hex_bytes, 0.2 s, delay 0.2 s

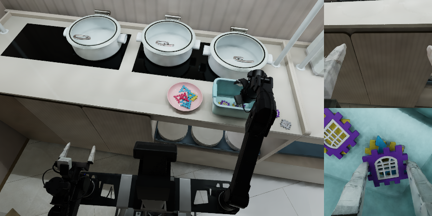R 424 850 553, -2 97 23, 97 -4 24, 47. L -336 782 281, 8 6 100, 99 6 -9, 99. Camera 894, 1 85 52, 100 -1 0

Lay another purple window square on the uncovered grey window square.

7C48C45D473A89A88598A800800800800800800000
